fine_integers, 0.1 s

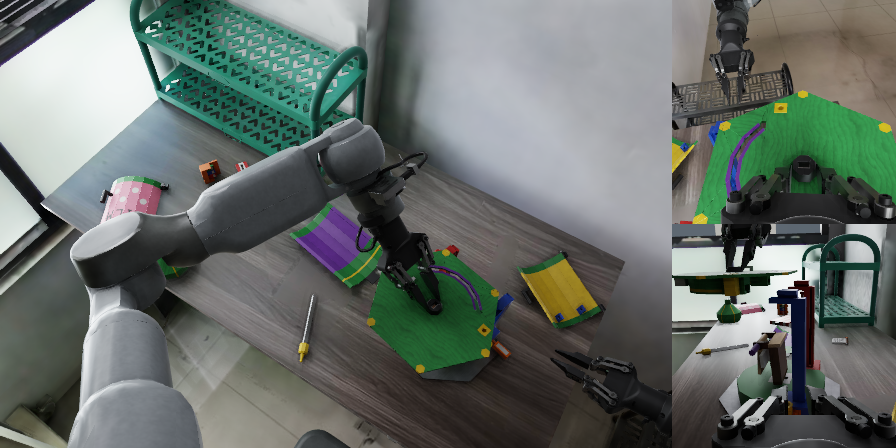R 523 -118 129, 6 97 -24, 100 -7 -1, 19. L 445 113 238, -17 -71 -69, -97 24 0, 26. Camera 62 53 1073, 43 28 -86, 54 -84 0
52261,-11778,12916,-14424,-13445,-11227,1915,44542,11321,23801,14962,-19107,6482,2617

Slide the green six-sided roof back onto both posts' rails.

52274,-11814,12892,-14437,-13454,-11240,1972,46096,10460,24173,14812,-19388,6206,0
